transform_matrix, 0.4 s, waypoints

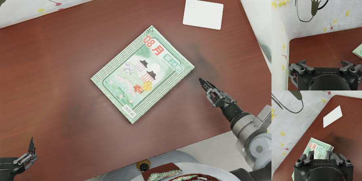R 300 -242 117, 85 19 -49, -29 -61 -74, 37. L 304 341 183, 79 -21 -57, -27 -96 -2, 102. Camera 104 46 1256, 20 -7 -98, -31 -95 0
right matrix: 0.436 -0.286 0.853 0.300 -0.767 -0.615 0.186 -0.242 0.471 -0.735 -0.488 0.117; gripper: 0.037
left matrix: 0.548 -0.273 0.791 0.304 -0.174 -0.962 -0.211 0.341 0.818 -0.022 -0.575 0.183; gripper: 0.102

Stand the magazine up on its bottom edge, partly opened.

right matrix: 0.238 -0.450 0.861 0.294 -0.964 -0.216 0.154 -0.191 0.117 -0.866 -0.485 0.080; gripper: 0.036
